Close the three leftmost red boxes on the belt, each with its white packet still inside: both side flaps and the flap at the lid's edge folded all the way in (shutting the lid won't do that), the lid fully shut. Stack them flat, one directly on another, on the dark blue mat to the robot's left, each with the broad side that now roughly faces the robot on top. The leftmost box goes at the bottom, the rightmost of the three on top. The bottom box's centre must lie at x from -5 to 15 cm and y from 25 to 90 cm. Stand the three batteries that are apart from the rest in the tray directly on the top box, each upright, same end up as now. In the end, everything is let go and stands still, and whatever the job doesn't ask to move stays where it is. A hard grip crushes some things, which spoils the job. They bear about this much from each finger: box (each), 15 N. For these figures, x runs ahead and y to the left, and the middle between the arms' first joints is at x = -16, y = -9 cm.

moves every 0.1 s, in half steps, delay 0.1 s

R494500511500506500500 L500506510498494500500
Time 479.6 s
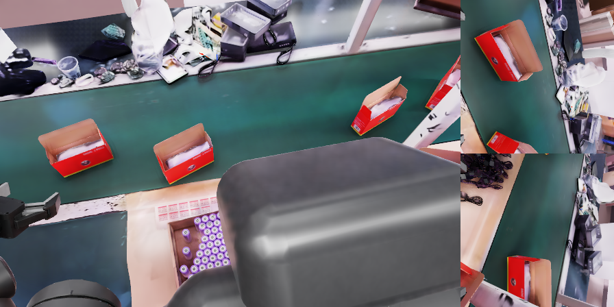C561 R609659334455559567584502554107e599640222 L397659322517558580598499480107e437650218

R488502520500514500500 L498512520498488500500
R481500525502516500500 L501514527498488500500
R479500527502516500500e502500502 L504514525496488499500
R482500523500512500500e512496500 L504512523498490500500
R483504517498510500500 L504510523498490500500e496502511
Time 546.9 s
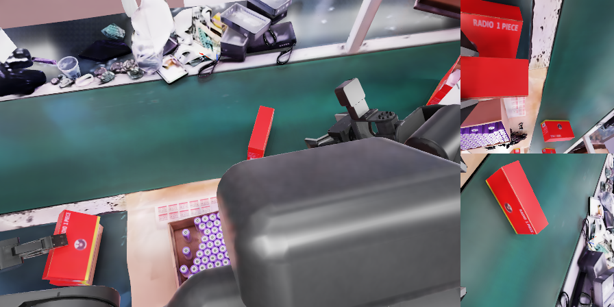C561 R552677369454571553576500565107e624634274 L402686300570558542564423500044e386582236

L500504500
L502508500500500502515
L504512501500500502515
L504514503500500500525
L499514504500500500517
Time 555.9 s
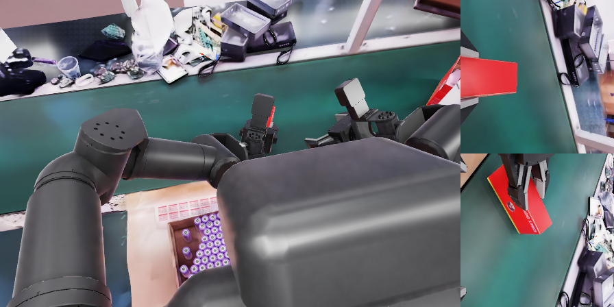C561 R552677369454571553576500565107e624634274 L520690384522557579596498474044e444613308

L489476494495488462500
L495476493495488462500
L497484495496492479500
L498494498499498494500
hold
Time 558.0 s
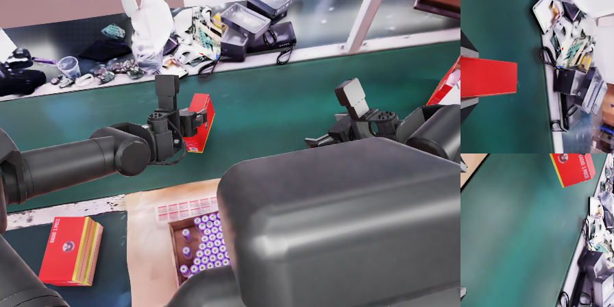C561 R552677369454571553576500565107e624634274 L468681386527561574596481481044e407603288

L316444450490494498500e418444390
L327436434491492494500e431448378
L344436419492492490500e444456370
L364436408494492487500e461464367
L385438404495490485500e475474367
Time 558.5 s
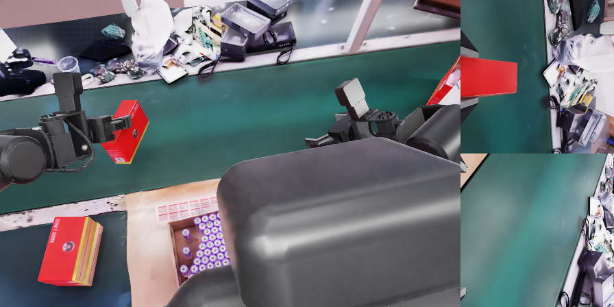C561 R552677369454571553576500565107e624634274 L421665367527566570596474488044e389590256

L408446400495490483500e488484374
L430448404499492482500e501492382
L449458409499494482500e509498396
L465466423499494484500e514506411
L479470439501494486500e515508430
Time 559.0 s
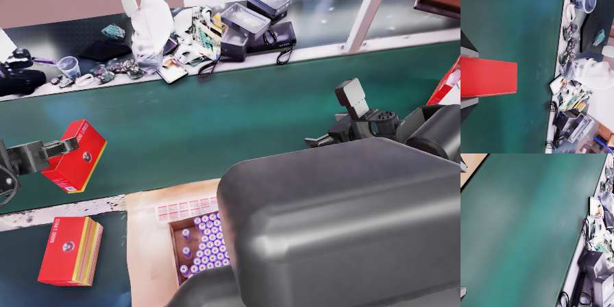C561 R552677369454571553576500565107e624634274 L404654342533564569591459494044e387587228

L488478455502496488500e513506450
L492486474501498492500e509504471
L497494491e504502491
hold
hold
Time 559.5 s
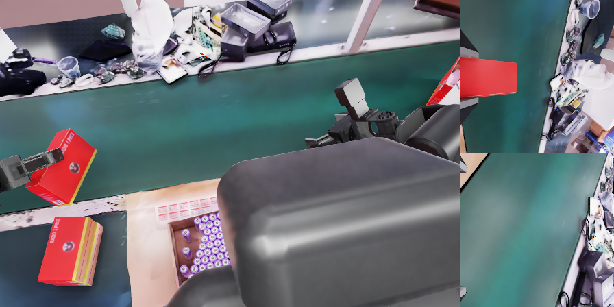C561 R552677369454571553576500565107e624634274 L402651336536561571589454496044e390588219

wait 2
L499506492501500496500e501502494
L493524470501496486500e508506479
L480550440502490476500e516510458
L472568409504486468500e525512442
L474576386504484466500e531512432
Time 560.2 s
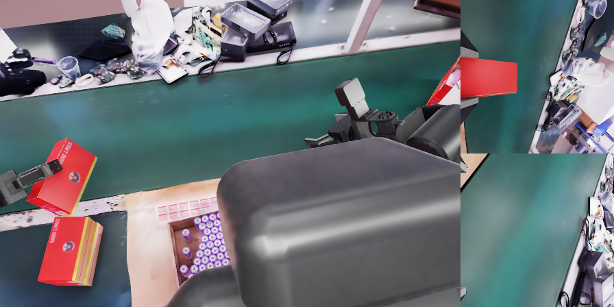C561 R552677369454571553576500565107e624634274 L401656329541553574582442496044e392590213

L480572376506484467500e535510433
L488562378505486470500e535508439
L493548395504488478500e531506451
L498530433502492488500e520502469
L499514471e508500489
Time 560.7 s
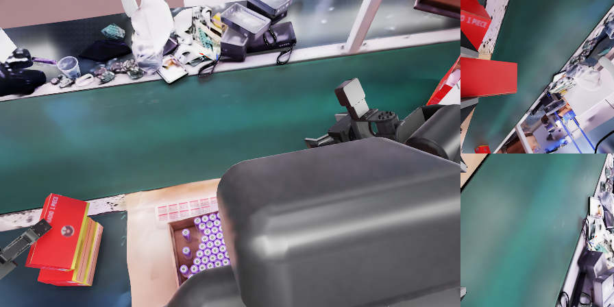C561 R552677369454571553576500565107e624634274 L398670301544537582565424500044e399592199

L499504494
hold
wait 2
L498510498
L500518498
L502520500
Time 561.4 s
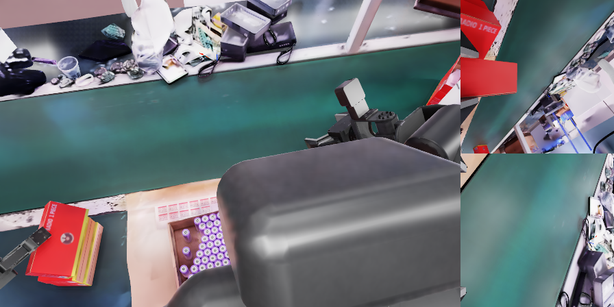C561 R552677369454571553576500565107e624634274 L398672299543537582564423501044e400592198

L502516502
L500508502
hold
L503506505500500500515
L507510507500500500515
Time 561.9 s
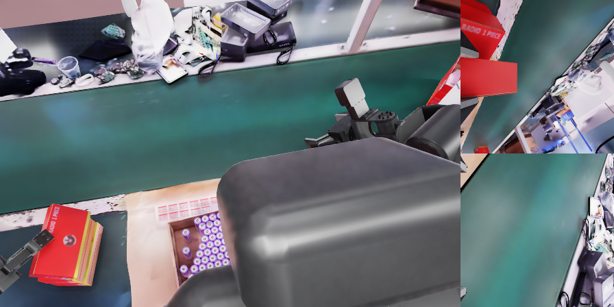C561 R552677369454571553576500565107e624634274 L398674300544537582564423500045e399593199

L503514507500500500525
L499516508500500500517
L498516510500500500523
L500516510500500500515
L495514507498500498510
